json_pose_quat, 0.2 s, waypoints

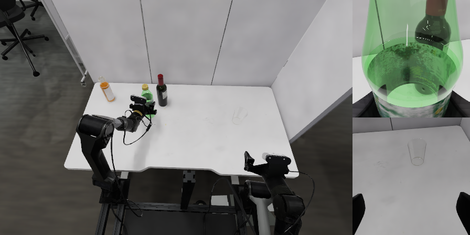R 103 -299 250, 88 4 -47, 0 -100 -8, 99. L 432 197 134, 90 -23 -37, -25 -97 0, 54. Camera -186 9 937, 55 3 -84, 5 -100 0
{"right": {"position": [0.103, -0.299, 0.250], "rotation": [0.035, -0.858, 0.022, -0.513], "gripper": 0.099}, "left": {"position": [0.432, 0.197, 0.134], "rotation": [0.071, 0.823, -0.101, 0.555], "gripper": 0.054}}

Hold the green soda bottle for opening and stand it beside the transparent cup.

{"right": {"position": [0.113, -0.298, 0.270], "rotation": [0.070, -0.868, 0.056, -0.488], "gripper": 0.093}, "left": {"position": [0.433, 0.177, 0.134], "rotation": [0.071, 0.820, -0.100, 0.559], "gripper": 0.039}}
